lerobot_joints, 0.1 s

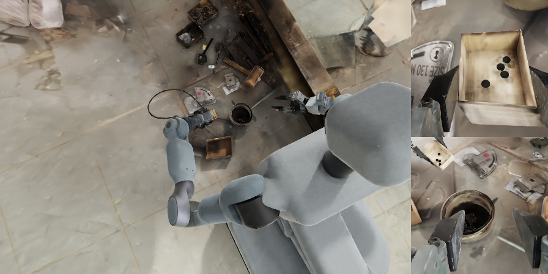R joints -104 48 29 119 16 -13 -24, 309 -150 238, 58 58 -57, 71 -71 0, 43. L joints 54 -56 -3 -79 19 -7 56, 424 129 98, 18 -61 -77, -97 2 -25, 52. Camera 63 314 1439, 20 -8 -98, -44 -90 -1
{"right_j1.pos": -104.2, "right_j2.pos": 48.4, "right_j3.pos": 29.3, "right_j4.pos": 119.3, "right_j5.pos": 16.0, "right_j6.pos": -12.7, "right_j7.pos": -24.4, "right_grip.pos": 43, "left_j1.pos": 54.3, "left_j2.pos": -55.6, "left_j3.pos": -3.5, "left_j4.pos": -78.7, "left_j5.pos": 19.2, "left_j6.pos": -7.2, "left_j7.pos": 56.4, "left_grip.pos": 52}

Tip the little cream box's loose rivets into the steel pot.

{"right_j1.pos": -104.2, "right_j2.pos": 48.4, "right_j3.pos": 29.3, "right_j4.pos": 119.3, "right_j5.pos": 16.0, "right_j6.pos": -12.7, "right_j7.pos": -24.4, "right_grip.pos": 43, "left_j1.pos": 48.9, "left_j2.pos": -59.8, "left_j3.pos": 2.7, "left_j4.pos": -81.5, "left_j5.pos": 25.9, "left_j6.pos": -3.8, "left_j7.pos": 58.9, "left_grip.pos": 11}
